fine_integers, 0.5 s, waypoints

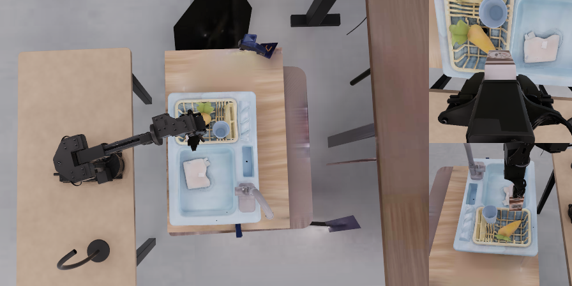R 282 67 231, -2 1 -100, 7 -100 -1, 38. Camera 333 -50 1156, 1 9 -100, 100 -4 0
28249,6729,23079,-31265,-1057,231,3771

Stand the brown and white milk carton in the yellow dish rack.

26602,12613,22782,-31377,-216,154,2722
